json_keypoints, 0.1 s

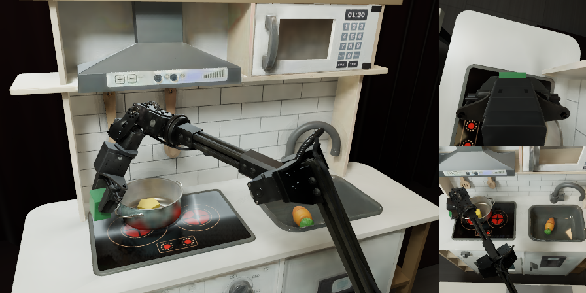R 381 270 86, 7 46 -88, 98 11 14, 35. Camera -182 318 407, 84 -39 -39, -41 -91 2
{"arm": {"points": [372.1, 214.8, 191.8, 353.7, 267.1, 81.9, 407.7, 273.3, 89.5]}}

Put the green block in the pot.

{"arm": {"points": [360.4, 202.3, 204.4, 373.3, 262.3, 100.8, 392.9, 261.5, 104.6]}}
